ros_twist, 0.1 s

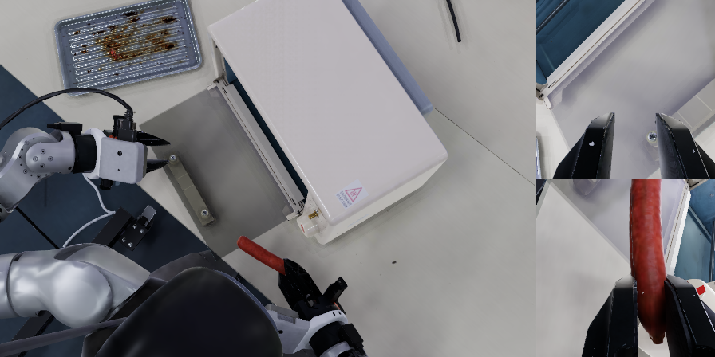R 157 11 96, 27 88 -40, 69 12 72, 12. L 157 243 100, 67 -42 -60, -72 -54 -43, 21. Camera 69 -39 919, 19 18 -97, 69 -73 0

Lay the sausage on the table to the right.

right_twist: {linear: {x: 0.022, y: -0.135, z: -0.004}, angular: {x: 0.02, y: 0.35, z: -0.30}}
right_gripper: {position: 0.007}
left_twist: {linear: {x: 0.057, y: 0.131, z: -0.019}, angular: {x: -0.05, y: 0.17, z: 0.32}}
left_gripper: {position: 0.020}
